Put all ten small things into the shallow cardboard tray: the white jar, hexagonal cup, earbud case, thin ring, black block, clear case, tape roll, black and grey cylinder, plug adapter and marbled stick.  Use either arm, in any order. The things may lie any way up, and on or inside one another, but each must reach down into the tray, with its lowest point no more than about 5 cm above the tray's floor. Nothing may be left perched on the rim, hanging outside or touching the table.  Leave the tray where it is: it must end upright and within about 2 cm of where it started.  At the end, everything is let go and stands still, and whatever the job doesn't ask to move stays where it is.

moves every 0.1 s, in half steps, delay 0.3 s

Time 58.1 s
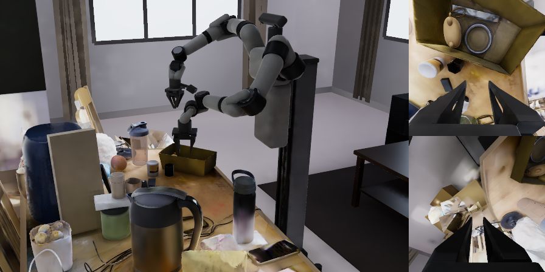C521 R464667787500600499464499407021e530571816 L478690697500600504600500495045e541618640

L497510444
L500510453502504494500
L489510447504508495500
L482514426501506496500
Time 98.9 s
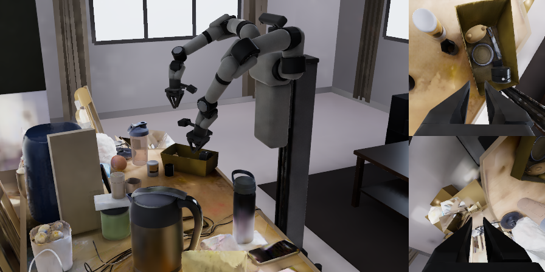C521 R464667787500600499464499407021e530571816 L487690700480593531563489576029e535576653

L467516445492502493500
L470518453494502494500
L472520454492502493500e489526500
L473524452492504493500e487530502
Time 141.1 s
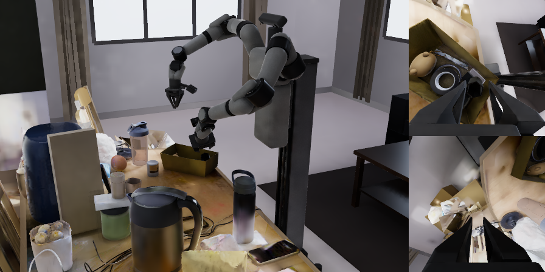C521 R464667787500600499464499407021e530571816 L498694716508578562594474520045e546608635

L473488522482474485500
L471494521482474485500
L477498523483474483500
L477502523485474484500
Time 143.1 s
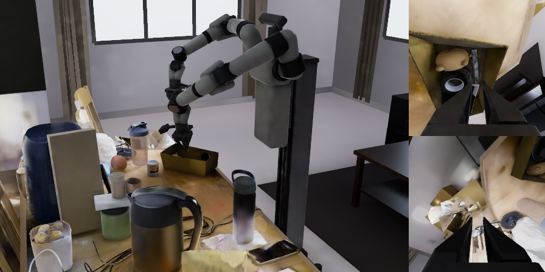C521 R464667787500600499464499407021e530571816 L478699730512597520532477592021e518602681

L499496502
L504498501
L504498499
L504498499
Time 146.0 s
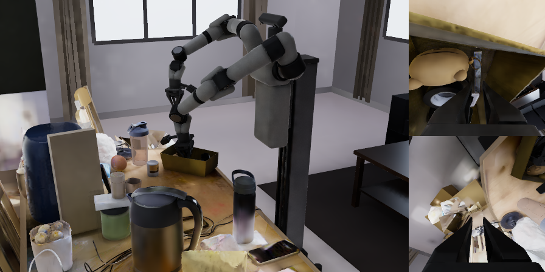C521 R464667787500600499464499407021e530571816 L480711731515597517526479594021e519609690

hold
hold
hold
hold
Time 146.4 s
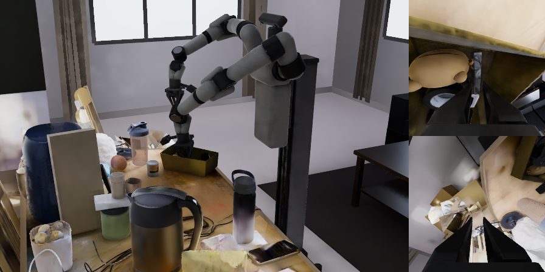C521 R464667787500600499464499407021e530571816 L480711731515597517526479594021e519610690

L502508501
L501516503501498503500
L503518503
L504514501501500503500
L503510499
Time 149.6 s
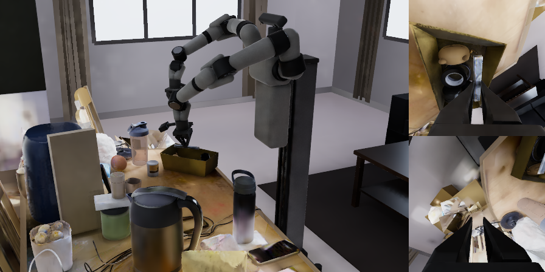C521 R464667787500600499464499407021e530571816 L478696730513597520528477593013e519597683

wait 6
L496498471497504501490
L489496441497508501490
L485496431497506501490
L485496429496506501490
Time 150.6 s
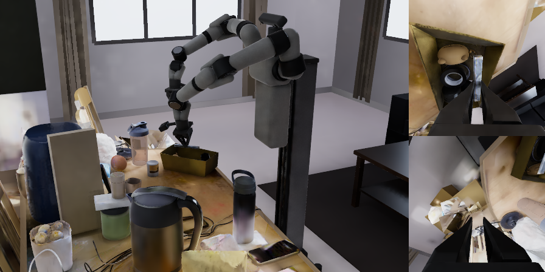C521 R464667787500600499464499407021e530571816 L479695729513597520529477593013e519596682

L488496432497508501490
L487496429497508501490
L485498422495508502490
L487502425497508501490
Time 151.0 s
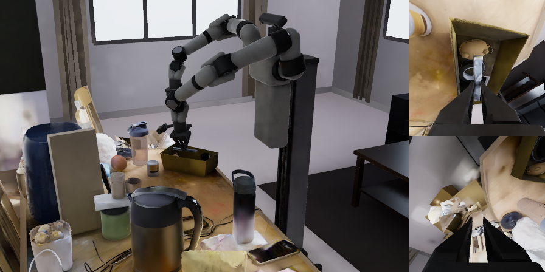C521 R464667787500600499464499407021e530571816 L477694716514598516534480592013e519593678

L489502426497508501490
L489508419496508501490
L488510417493508502490
L489512419494508500490
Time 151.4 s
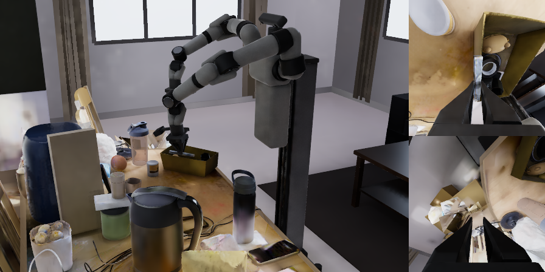C521 R464667787500600499464499407021e530571816 L474694703513598514540482590013e521591674

L489518426496508501490
L486526427497508503490
L488530432497508503490
L495548443497508501490
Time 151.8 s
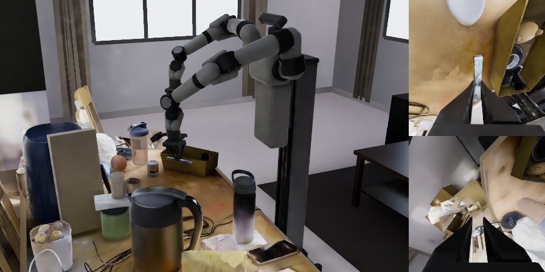C521 R464667787500600499464499407021e530571816 L472695688514599509545485588013e521591672

L495556460498508499490
L501556473499508497490
L499542496500510500490
L498536506502508501490
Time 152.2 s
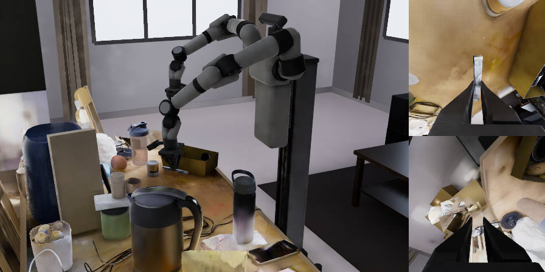C521 R464667787500600499464499407021e530571816 L469701673512599505549489587013e522594671

L499532504
L502530505
L502526507
L499522508
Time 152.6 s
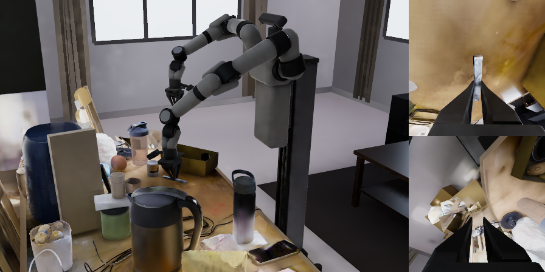C521 R464667787500600499464499407021e530571816 L469709670512599504551490585013e521601672

L500516506
L502514507
L500514506
L498516506
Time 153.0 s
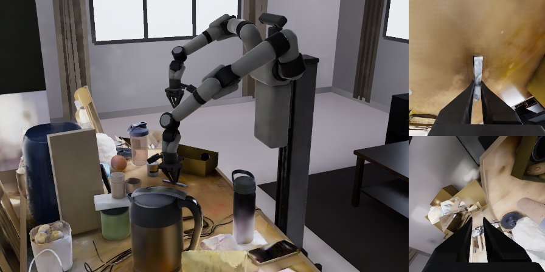C521 R464667787500600499464499407021e530571816 L469713670512599504551490585013e521604673

L500518506
L499512508
L501508509500504500514
L500504506500504500514
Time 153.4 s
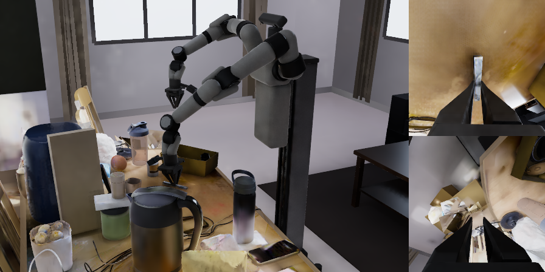C521 R464667787500600499464499407021e530571816 L469715670512599504551490585013e521606674

L500504506500504500512
L501504504
L501504504
L499504504
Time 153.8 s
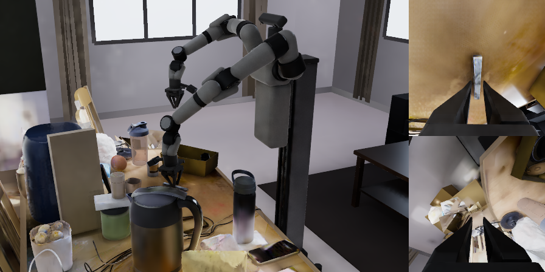C521 R464667787500600499464499407021e530571816 L469715670513599504551490585024e521607674

hold
hold
hold
hold
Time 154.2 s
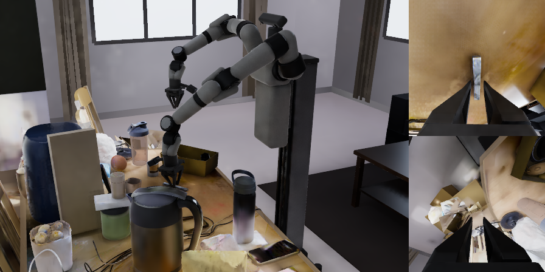C521 R464667787500600499464499407021e530571816 L469716670513599504552490585025e521607675

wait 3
L503492499502500505500
L505484498505500510500
L509478486510496520500
L508476471512494532500
L513482464515492535500
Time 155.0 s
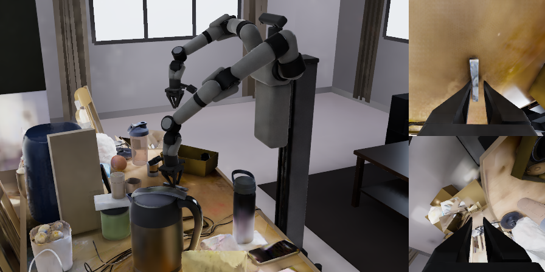C521 R464667787500600499464499407021e530571816 L470716672511599506554489583025e522605672

L514486467515492535500
L517492470515492535500
L520494473515492535500
L518498473513492534500
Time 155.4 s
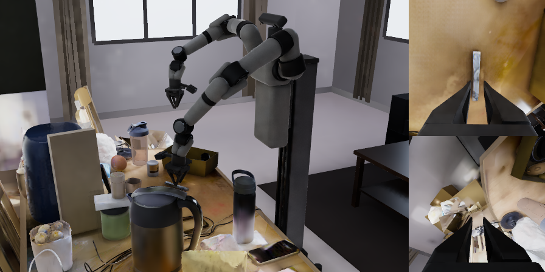C521 R464667787500600499464499407021e530571816 L471713671489598517556492583025e528598657

L521502471513494534500
L523508477514494533500e554528445
L527510478514494531500e552536451
L519510482516492527500
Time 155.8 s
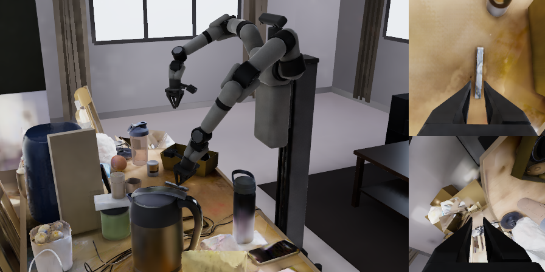C521 R464667787500600499464499407021e530571816 L474712668463589528555496583025e537596644

L515512482511494523500
L509512488504496512500
L503510486499494504500
L496502488
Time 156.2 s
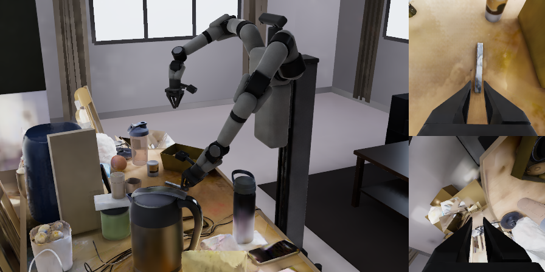C521 R464667787500600499464499407021e530571816 L478714666446575537555498584025e545602637

L493500489
L495500492499498502475
L495498492499498502475
L496498494500498500488
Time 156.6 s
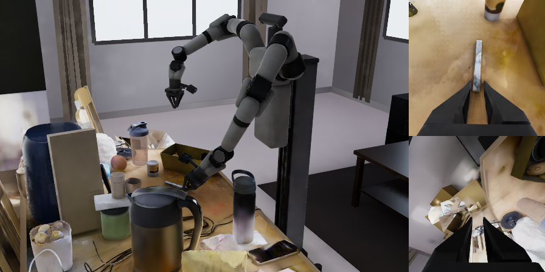C521 R464667787500600499464499407021e530571816 L479716665443573537554499584025e546605636

L497498497500498500489
L496498499500498500489
L493484495500496500490
L492472493500492500490
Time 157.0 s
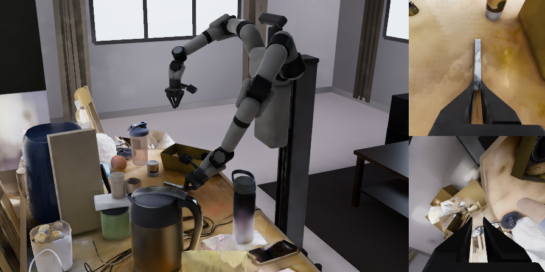C521 R464667787500600499464499407021e530571816 L479716665443573537554499584013e546605636

L467470473498480499490e510486491
L445474457497470501490e502496494
L463486467499478502490
L472500471499480497490
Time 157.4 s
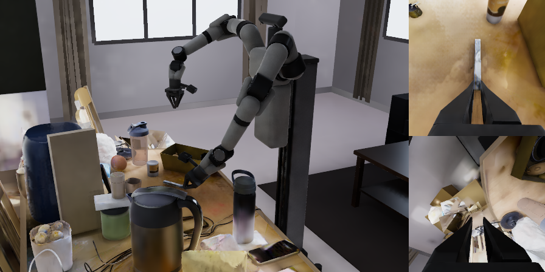C521 R464667787500600499464499407021e530571816 L478714664442573535550499586013e547604635

L460500462499476497490
L453494466500476500490
L472496490500486500490
L483504494501490498490
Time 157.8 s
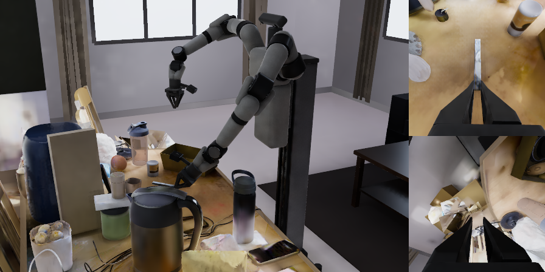C521 R464667787500600499464499407021e530571816 L469711656436573524535500594013e547604635

L481506487501488498490
L476500485498486499490
L480500491499490497490
L485502495501492498490
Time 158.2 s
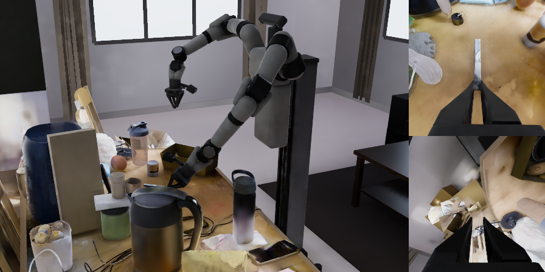C521 R464667787500600499464499407021e530571816 L463710653434573518525499597013e545605636

L488502493501492498490
L491504495501494498490
L491502497500494500490
L489500496500494500490
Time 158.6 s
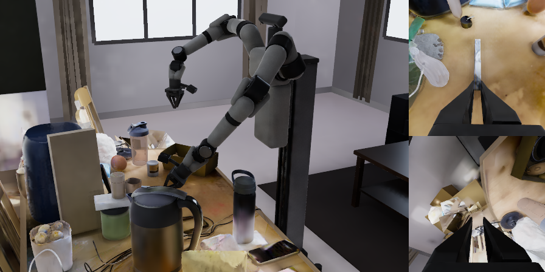C521 R464667787500600499464499407021e530571816 L459709650433573513519500598013e543607637

L489500494500494500490
L492500497
hold
hold
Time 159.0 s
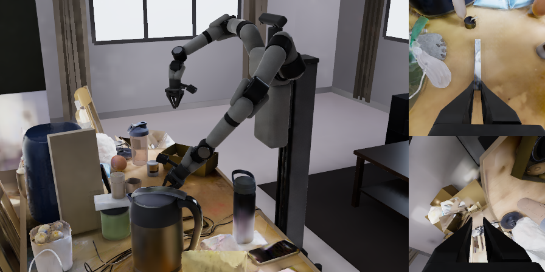C521 R464667787500600499464499407021e530571816 L457709649432573511516500599013e543607638

hold
hold
hold
hold
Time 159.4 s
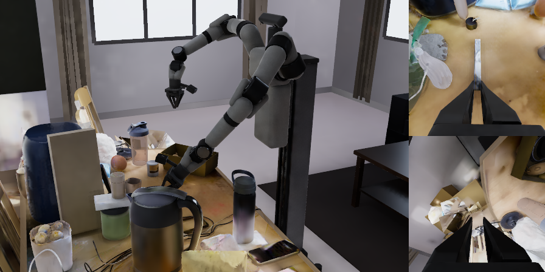C521 R464667787500600499464499407021e530571816 L457710648432573510515500599013e542608638

hold
Le518518485
Le536538471
L512506496e548548466
L522518487e551556470
L519514490e554562473
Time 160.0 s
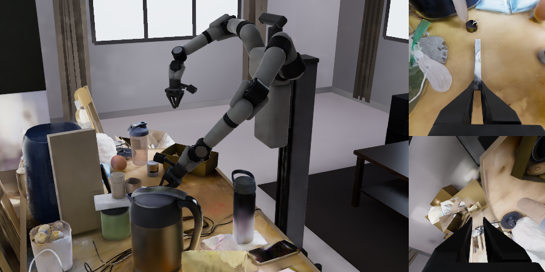C521 R464667787500600499464499407021e530571816 L454708650431572510514500599013e544610637

L515508495e557568478
L516510485495500496490e561576484
L512508472492498497490e563580491
L502496471494498500490e562586499
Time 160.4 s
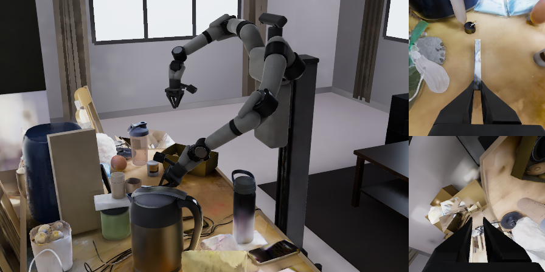C521 R464667787500600499464499407021e530571816 L454709651432572512514497599013e551618633

L498490476493498502490e565598509
L505498481e562596516
L513506477
L513506469494496498490
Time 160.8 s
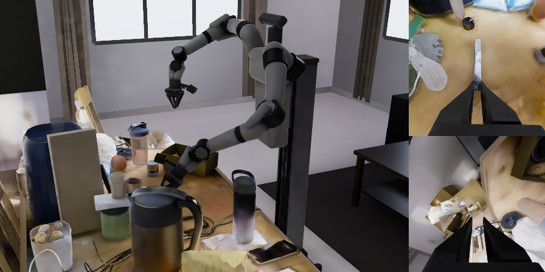C521 R464667787500600499464499407021e530571816 L455709651432573512515498599013e557627632

L506494466494496500490e526530505
L502490465493498502490e524528504
L502492465493498502490
L502492465491496501490
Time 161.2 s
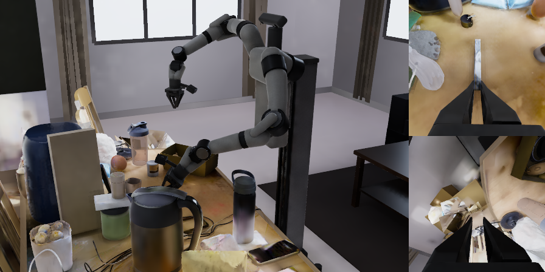C521 R464667787500600499464499407021e530571816 L456711652433573512514497599013e562635633

L501490462491496501490
L498490463493496502490
L494488468495496502490
L496488477
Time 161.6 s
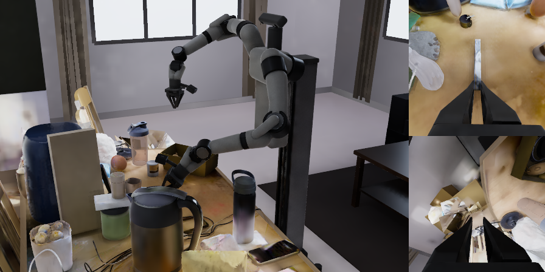C521 R464667787500600499464499407021e530571816 L457711652433573512515497599013e563637633

L497494486
L499498491
L499498496
hold
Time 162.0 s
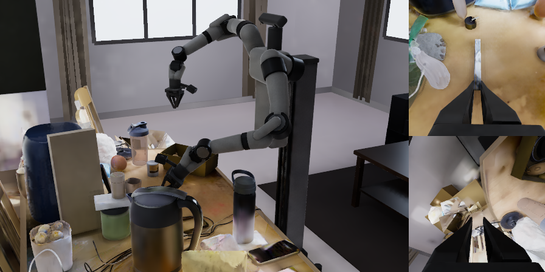C521 R464667787500600499464499407021e530571816 L456710649432573510514499599013e564638633

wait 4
L473506486498494499490
L448512473496488501490
L433512478497484501490
L428506493499486504490
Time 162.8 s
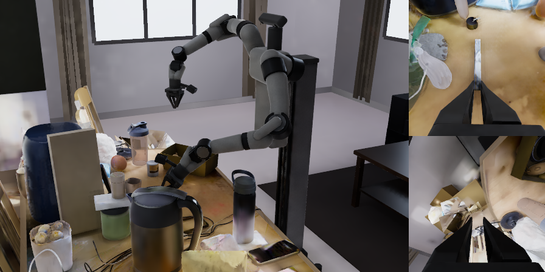C521 R464667787500600499464499407021e530571816 L456710648433573509513500599013e563639634

L433504497497492503490
L439504499497496503490
L458496504e466506528
L461492507e471504528
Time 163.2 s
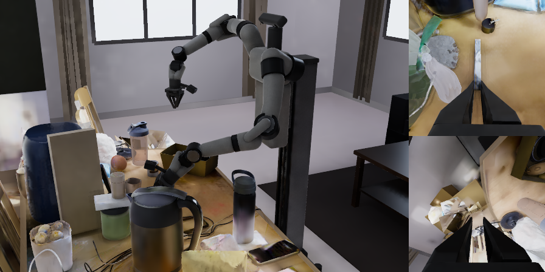C521 R464667787500600499464499407021e530571816 L446714641433574499503504600013e554641641

L464500506499500502490
L473506511
L471496511499502502490
L471494504
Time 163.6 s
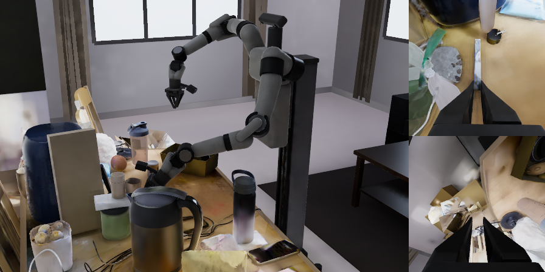C521 R464667787500600499464499407021e530571816 L438715639432573496501506600013e547642646

L471494504
L480494508
L483494511499502502490
L482494508
